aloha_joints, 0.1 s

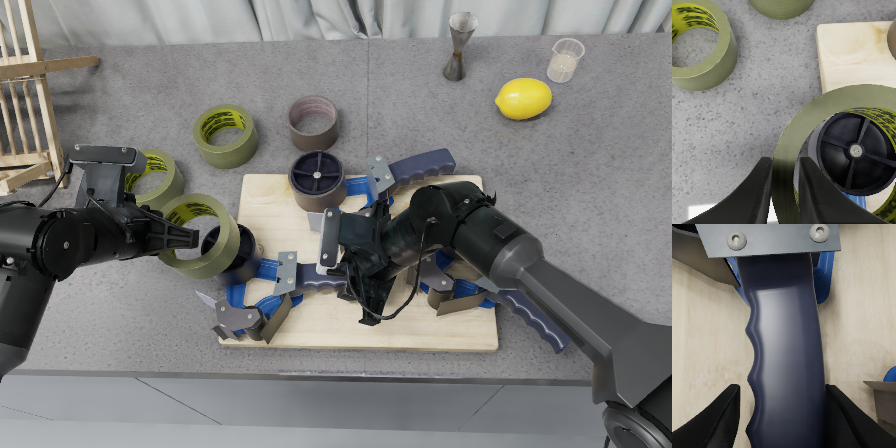R joints 36 99 -77 29 55 -62, 269 19 59, 2 51 -86, 100 -8 -3, 41. L joints -9 69 -69 -1 64 -2, 294 251 158, 50 -7 -86, -11 -99 1, 13. Camera -3 -19 722, 47 7 -88, 3 -100 -7
[-0.150, 1.206, -1.209, -0.015, 1.122, -0.032, 0.13, 0.633, 1.725, -1.347, 0.512, 0.967, -1.082, 0.41]

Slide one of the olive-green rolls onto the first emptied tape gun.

[-0.191, 1.233, -1.178, -0.013, 1.056, -0.019, 0.00, 0.633, 1.725, -1.347, 0.512, 0.967, -1.082, 0.25]
